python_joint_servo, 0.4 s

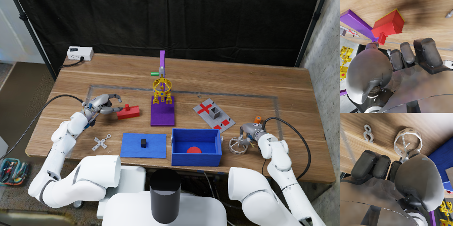R joints -90 -47 14 -128 -40 -8 34, 426 -293 74, 7 33 -94, -99 17 -2, 18, tips 13 -146 236, 16 -175 240, 17 -136 140, 37 -141 133, 51 -143 120. L joints 61 46 4 -82 8 -21 -9, 554 306 100, 27 -72 -64, 94 33 4, 33, tips -38 142 238, -36 183 239, -8 145 143, 13 145 141, 30 153 122. Camera -339 -14 1292, 59 5 -81, 9 -100 1
right.servo_j([-1.563, -0.816, 0.252, -2.228, -0.701, -0.138, 0.585])
right.gripper.move(0.018)
right.move_thumb(0.013, -0.146, 0.236)
right.move_index(0.016, -0.175, 0.240)
right.move_middle(0.017, -0.136, 0.140)
right.move_ring(0.037, -0.141, 0.133)
right.move_little(0.051, -0.143, 0.120)
left.servo_j([1.073, 0.808, 0.071, -1.434, 0.145, -0.371, -0.162])
left.gripper.move(0.033)
left.move_thumb(-0.038, 0.142, 0.238)
left.move_index(-0.036, 0.183, 0.239)
left.move_middle(-0.008, 0.145, 0.143)
left.move_ring(0.013, 0.145, 0.141)
left.move_little(0.030, 0.153, 0.122)

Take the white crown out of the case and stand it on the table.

right.servo_j([-1.560, -0.813, 0.244, -2.222, -0.702, -0.136, 0.583])
right.gripper.move(0.000)
right.move_thumb(0.013, -0.145, 0.236)
left.gripper.move(0.035)
